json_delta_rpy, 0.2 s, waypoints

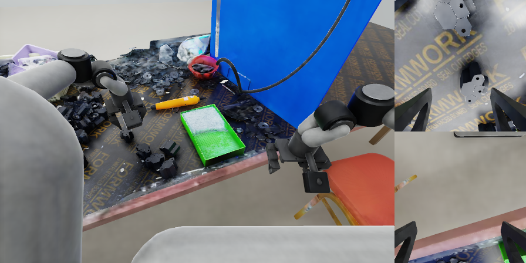R 351 -187 89, 1 -2 -100, 1 100 -2, 90. L 529 276 89, 1 2 -100, -48 87 1, 63. Base. Camera 64 63 537, 69 -1 -72, 0 -100 1

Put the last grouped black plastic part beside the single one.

{"right": {"position": {"x": -0.1, "y": -0.3, "z": -0.1}, "rotation": {"roll": 0.0, "pitch": 0.1, "yaw": -0.1}}, "left": {"position": {"x": 13.4, "y": 35.5, "z": -4.7}, "rotation": {"roll": -0.1, "pitch": 0.3, "yaw": -8.6}, "grip": 0.71}}
